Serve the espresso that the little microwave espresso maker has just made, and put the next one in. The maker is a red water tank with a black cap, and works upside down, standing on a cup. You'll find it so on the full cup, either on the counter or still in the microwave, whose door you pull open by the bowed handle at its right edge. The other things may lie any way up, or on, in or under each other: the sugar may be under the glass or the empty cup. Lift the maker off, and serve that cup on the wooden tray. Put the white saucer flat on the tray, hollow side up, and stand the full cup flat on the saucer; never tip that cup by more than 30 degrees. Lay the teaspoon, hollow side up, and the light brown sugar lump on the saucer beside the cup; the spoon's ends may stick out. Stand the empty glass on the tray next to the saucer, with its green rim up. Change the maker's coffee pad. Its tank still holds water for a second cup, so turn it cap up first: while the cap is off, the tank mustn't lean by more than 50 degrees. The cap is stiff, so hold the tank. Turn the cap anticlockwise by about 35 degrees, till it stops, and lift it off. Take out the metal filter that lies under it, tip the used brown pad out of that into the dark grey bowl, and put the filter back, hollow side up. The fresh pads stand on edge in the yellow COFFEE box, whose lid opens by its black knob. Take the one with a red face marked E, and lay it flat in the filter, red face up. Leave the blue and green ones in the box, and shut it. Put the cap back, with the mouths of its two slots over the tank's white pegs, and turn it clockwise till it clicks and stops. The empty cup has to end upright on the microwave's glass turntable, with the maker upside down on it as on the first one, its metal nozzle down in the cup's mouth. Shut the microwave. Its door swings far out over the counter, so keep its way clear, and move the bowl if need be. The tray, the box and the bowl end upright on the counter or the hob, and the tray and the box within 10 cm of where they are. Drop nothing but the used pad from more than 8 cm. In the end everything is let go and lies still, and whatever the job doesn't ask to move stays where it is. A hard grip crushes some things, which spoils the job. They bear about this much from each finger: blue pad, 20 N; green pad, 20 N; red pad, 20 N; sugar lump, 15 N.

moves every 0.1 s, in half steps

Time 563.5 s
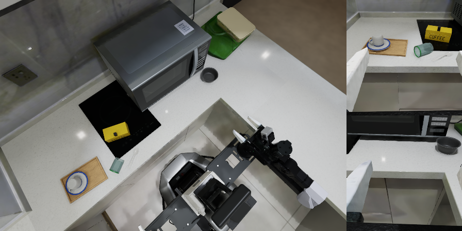C569 R575683314436504577577503564101 L452676204438497578578501563101

L492488509496500496500
L484474515491498495500
L467464532484496491500
L453454547482494490500
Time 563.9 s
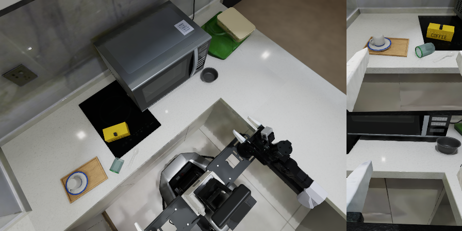C569 R575683314436504577577503564101 L448671208437505578578503563101

L447466554482496487500
L445480553484494488500
L450488547484496491500
L452496551485498492500
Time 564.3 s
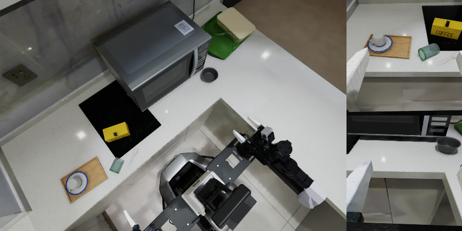C569 R575683314436504577577503564101 L439667218436518575577504564101

L445500550488494492500
L447508551487494491500
L449514546491480489500
L447520542494468489500
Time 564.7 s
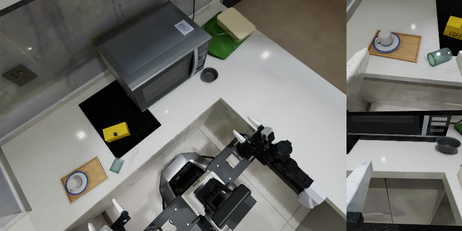C569 R575683314436504577577503564101 L428670226429527565568504573101

L456530547494470489495
L455536545494466489495
L454542542494466492493
L454542542495466493495
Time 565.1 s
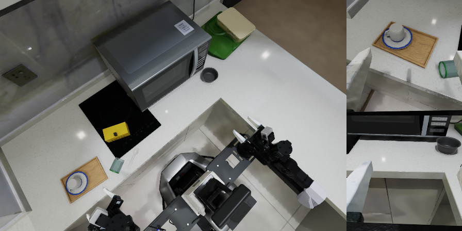C569 R575683314436504577577503564101 L418677233417534544548502588094

L454546540495464493493
L453546541496464496495
L471530527496478499500
L470532525496478499495
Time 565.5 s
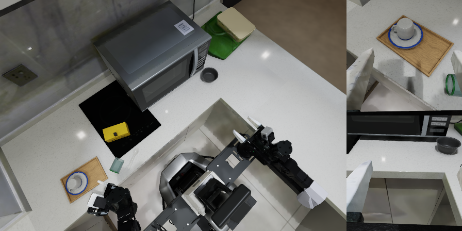C569 R575683314436504577577503564101 L411685239410537525528503596088

L459534525500468500495
L468532528496478499500
L468536525496478499491
L459536525501470501491
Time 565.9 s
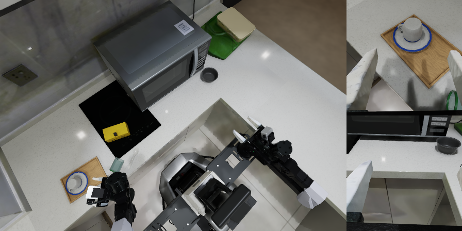C569 R575683314436504577577503564101 L404692243408538508509503600079

L465536525499476501495
L463538524497476503500
L455540521499470504500
L459538522497476503500
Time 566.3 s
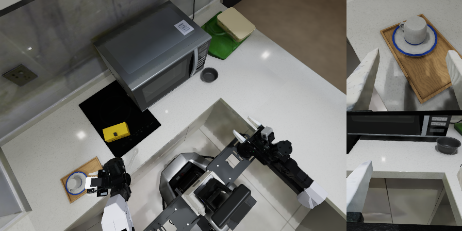C569 R575683314436504577577503564101 L397700248407537491492504600076

L457540518499474504500
L450540520502470507500
L456538520499476504500
L458536514498478506500
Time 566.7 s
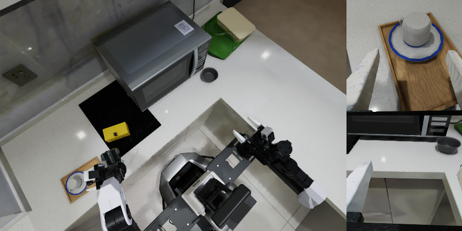C569 R575683314436504577577503564101 L390708251409534474474504597076

L460528510501478508500
L461528508501480508500
L470522503499484504500
L473514500499488504500
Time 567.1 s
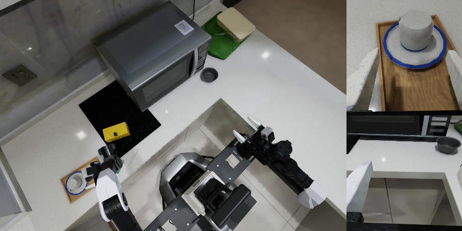C569 R575683314436504577577503564101 L384714252412531464463503593076

L476506497500490506500
L477504496500492506500
L480506496499492504500
L481506494500492503500
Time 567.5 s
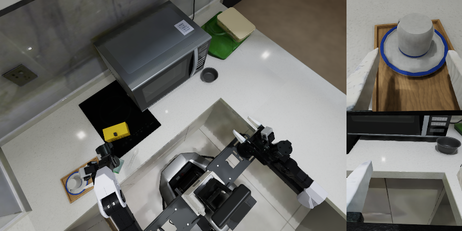C569 R575683314436504577577503564101 L381715251413528459458502591076

L483504495500494503500
L483502495500494506500
L486502495500494506500
L490502496
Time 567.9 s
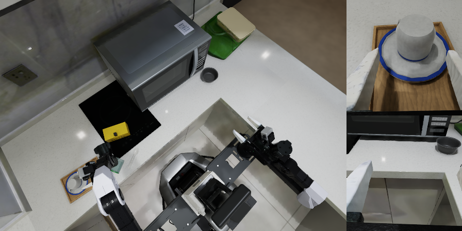C569 R575683314436504577577503564101 L378716251414527456455501589076

L494498498
L496496499
L496496499
L496496499
L496496499
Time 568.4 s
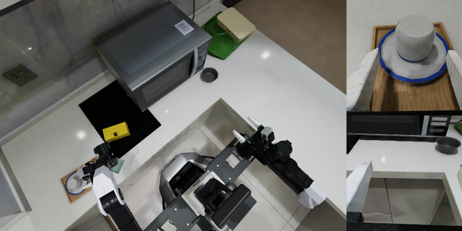C569 R575683314436504577577503564101 L378716251414527456455501589076

hold
hold
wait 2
L490502494
L478504489
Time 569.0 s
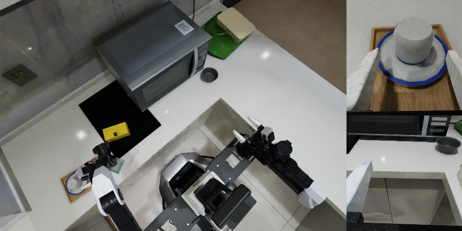C569 R575683314436504577577503564101 L376716251414526456455501589076

L473506482
L476506484
L481502488
L485500492
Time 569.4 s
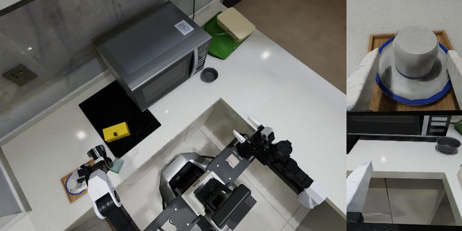C569 R575683314436504577577503564101 L372717248414525455454501589076

L488502492
L488502492
L488502492
L490500494
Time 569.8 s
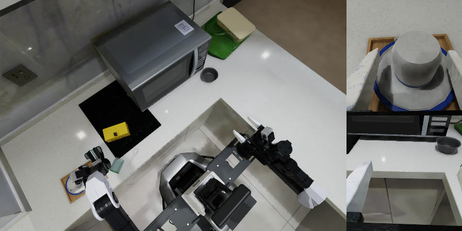C569 R575683314436504577577503564101 L369718246414525455454501589076

L494500498501500499460
L497500500501500499460
L500500503501500499460
L500498503501500499460
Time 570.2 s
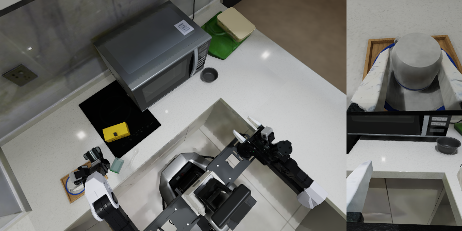C569 R575683314436504577577503564101 L369718246415526455454501589052

L499498501500500500460
L499498501500502500460
hold
hold
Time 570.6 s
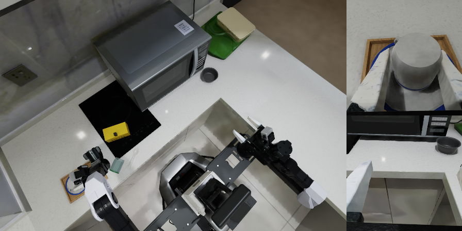C569 R575683314436504577577503564101 L369718246414526456454501589052

hold
hold
R495486506497500497500 L500472500
R488472511496500496500 L500444500
R475458526492498491500 L507438507509504492490
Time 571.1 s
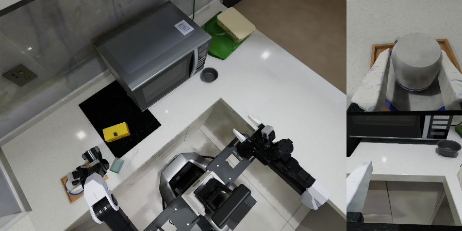C569 R573678315436504576577503564101 L369713246415529456455503589052

R464456538488498487500 L514446515519510482490
R466474529486496485500 L512464511513510485490
R463486536486498485500 L518472513512510487490
R456482547488498487500 L528482517512512481490
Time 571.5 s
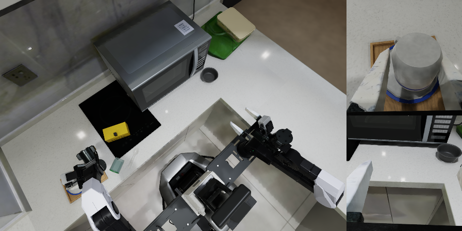C569 R567671321434512574575502566101 L372707248417544466461499592052

R456482547488498487500 L529484518512512481490
R460496558487504488500 L533480523515512484490
R450500557487500488500 L538484526513512482490
R447506557486498485500 L540486527512512481490
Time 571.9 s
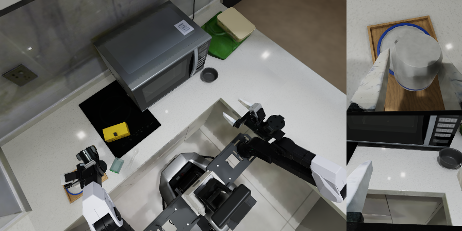C569 R559667331436519574576501565101 L379705252422558476468496595052

R436518542489496488496 L543488530514514481490
R428530527491496492500 L545484534516514482490
R427536510491490492500 L541484529513512485490
R430544489491488489491 L541490529512512484490
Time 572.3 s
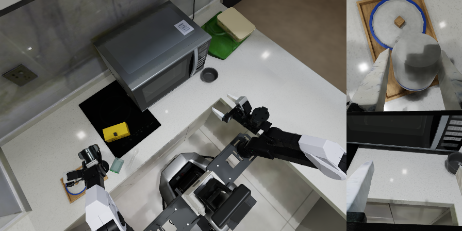C569 R547669336435523573575501566096 L387704257430570489475491596052

R433542473494490492492 L543492530514514481490
R430542462495486493500 L544490531514514481490
R429542456495486493493 L546486530513512482490
R432544453495488493493 L547488531513512482490
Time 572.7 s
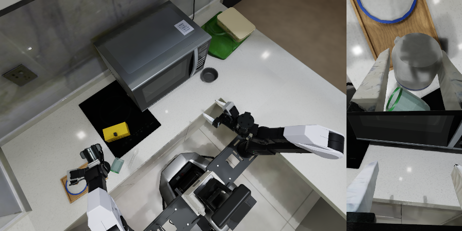C569 R535674330432525569572502570086 L397703262441581501481485597052

R433544452495488493500 L546488533513514482490
R436546452497488492491 L546488533514514481490
R436546452498490493491 L547488534514512481490
R438544453498490493495 L547488534515512484490
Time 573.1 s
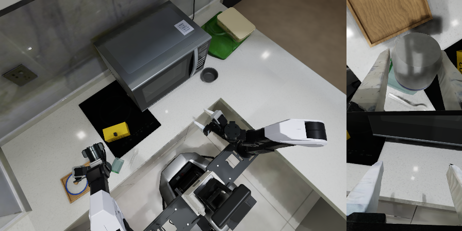C569 R524680322429527565568503573076 L406702268454588513487479597052

R438548453499490492500 L547490534515514484490
R435544456501494496500 L549492532514514481490
R435544456501494496500 L547492531513512479490
R431548469501492496500 L549494532513512479490
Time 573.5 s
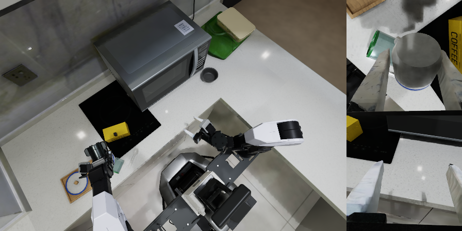C569 R512686315426526562565503576075 L416702274469592524491472595052

R428546485501494496500 L550492537514514481490
R435546496501496496500 L549492532513514482490
R460534497 L553492536516514479490
R486522498 L562492541520516475490
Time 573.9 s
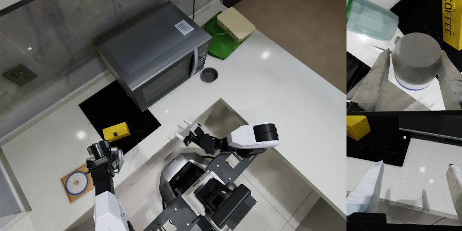C569 R502692313425527561563502577075 L426701280487593536494464593052

R496510499 L544494531513512482490
L544496528510512482490
L559498536514514475490
L546500530512512484490
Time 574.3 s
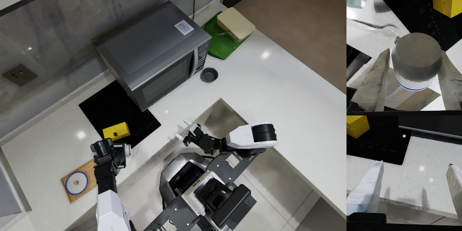C569 R502692313425527561563501577075 L436700286504589544496456590052

L546502530512514484490
L559502536514516475490
L546504530509512481490
L547506528509512481490
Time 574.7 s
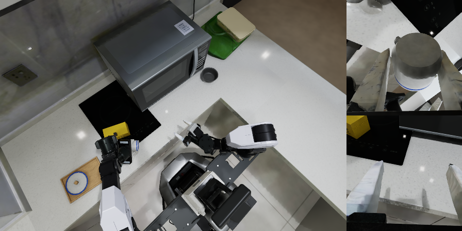C569 R502692313425527561563502577075 L446700292521584550496450586052

L559502536514516475490
L546500530510512482490
L547504528509512481490
L560502535514516475490
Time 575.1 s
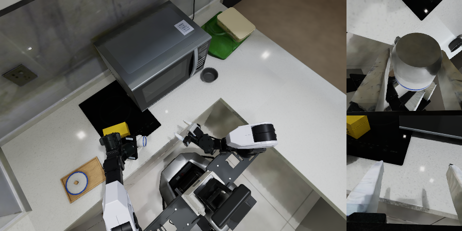C569 R502692313425527561563502577075 L456699298539575554495443582052

L547504528510514482490
L548506527509514481490
L560500535513516474490
L544502528510514482490
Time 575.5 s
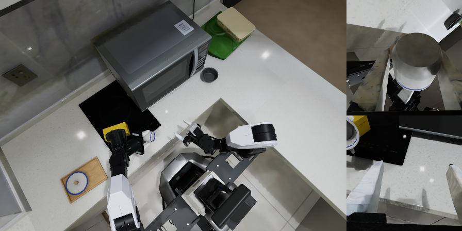C569 R502692313425527561563502577075 L466699303555563555493438578052

L550504528509516484490
L559498536513518477490
L546498530513514482490
L550504528510516482490
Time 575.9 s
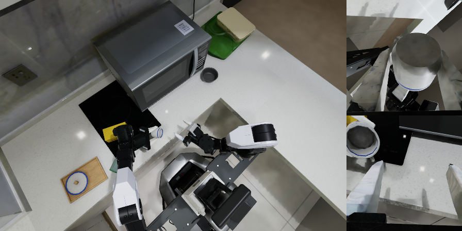C569 R502692313425527561563502577075 L475699308568551553491434575052

L560500535513518477490
L547500528510514482490
L548504524509516484490
L548498527510516482490
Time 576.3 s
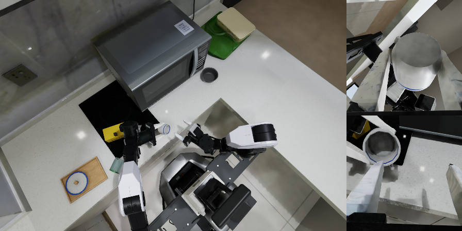C569 R502692313425527561563502577075 L484699314579537548489432572052

L544496528512516484490
L532502515506512490490
L525502514507510493490
L525498514507510493490
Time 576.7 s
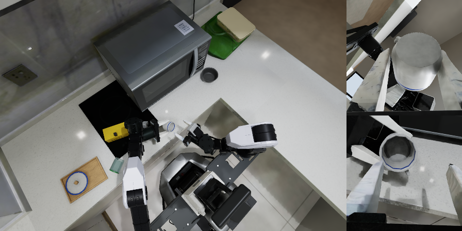C569 R502692313425527561563502577075 L490699317585529543488430570052

L524496516507508493490
L525498511505508494490
L520498510507508495490
L519498509505508494490
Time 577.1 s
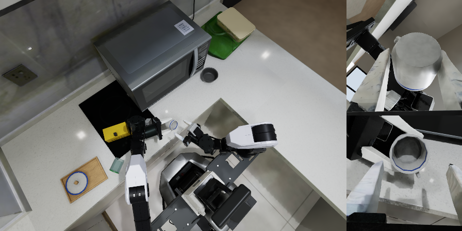C569 R502692313425527561563502577075 L493698319588524540488428569052

L517498507505506494490
L517500507504506496490
L516502506503506497490
L510500504
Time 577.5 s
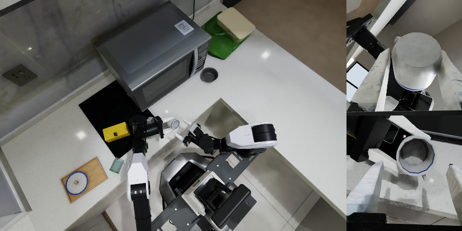C569 R502692313425527561563502577075 L496698320590521538488428569052

L506498502
L504498501
L504498501
L504498501
L504498501
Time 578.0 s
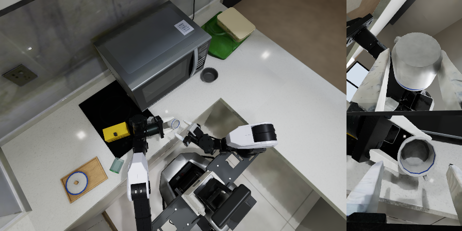C569 R502692313425527561563502577075 L496698320590520538488428568052

hold
hold
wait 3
R492504509
R483508517
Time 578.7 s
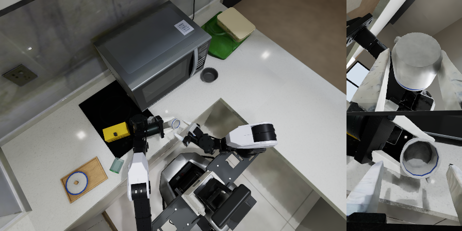C569 R500692313424526560562502578075 L496698320591520537488428568052

R487510515
R488514516
R487512515
R488512516
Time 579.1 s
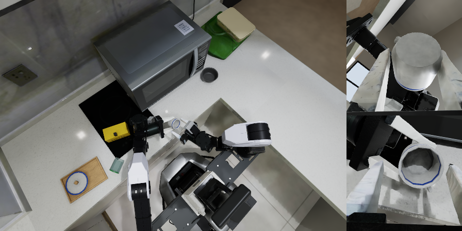C569 R498693316424526560563502578075 L496698320591520537488428568052

R488512513
R489510512
R489510512
R491510513
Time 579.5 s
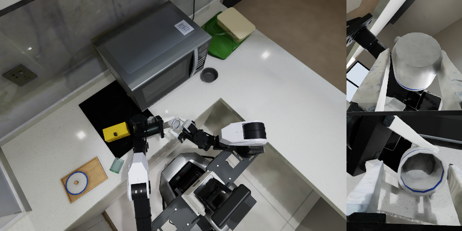C569 R495694318424526560563502578075 L496698320591520537488428568052

R492510512
R496506507500502500460
R499504504500500500460
R500504503500500500460
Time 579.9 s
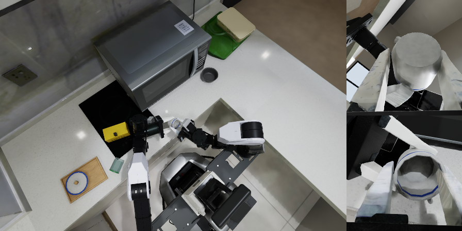C569 R495695319425526561563502577052 L496698320591520537488428568052

R500502500499500499460
R500502497499500499460
R499502499501500499460
hold
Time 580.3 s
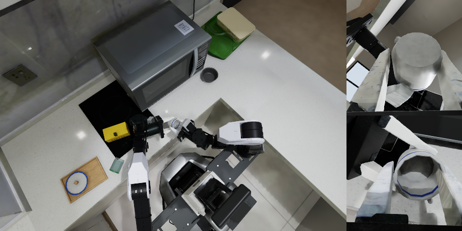C569 R495695319425527561563502577052 L496698320591520537488428568052

hold
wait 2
L501500499500500500525
L501500499500500500525
L500500500500500500520
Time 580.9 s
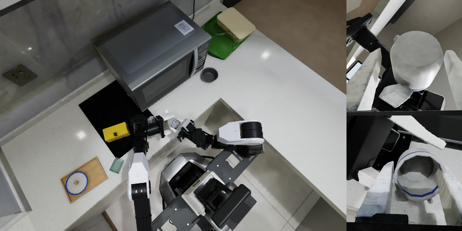C569 R495696319425527561563501577052 L497698320591520537488427568073

hold
L496502499
L496502499
hold
